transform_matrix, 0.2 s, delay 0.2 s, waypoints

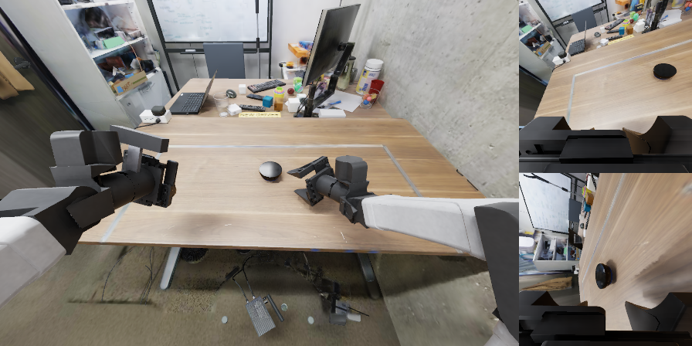R 482 -71 81, 78 43 -45, -30 -38 -88, 74. L 371 282 178, 81 0 -59, -15 -97 -21, 55. Camera 98 28 532, 69 2 -73, 2 -100 -1
right matrix: 0.542 -0.301 0.784 0.482 -0.823 -0.376 0.425 -0.071 0.167 -0.877 -0.451 0.081; gripper: 0.074
left matrix: 0.570 -0.150 0.808 0.371 -0.257 -0.966 0.002 0.282 0.781 -0.209 -0.589 0.178; gripper: 0.055

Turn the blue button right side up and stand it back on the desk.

right matrix: 0.525 -0.353 0.775 0.507 -0.851 -0.244 0.465 -0.051 0.025 -0.903 -0.429 0.067
left matrix: 0.569 -0.155 0.808 0.372 -0.260 -0.966 -0.002 0.281 0.780 -0.209 -0.589 0.178; gripper: 0.056
